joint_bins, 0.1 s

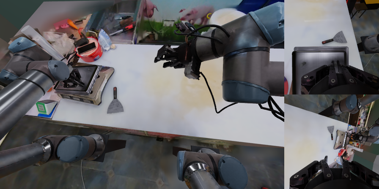R joints 92 -111 115 -117 -50 14, 396 -30 384, 28 65 -71, -6 75 66, 50. L joints 95 -103 123 -107 -103 -78, 356 458 183, -2 -23 -97, -100 10 0, 13. Camera 78 -10 752, 39 11 -91, 12 -99 -7

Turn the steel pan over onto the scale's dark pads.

137 139 128 105 133 144 146 134 131 121 138 121 136 1
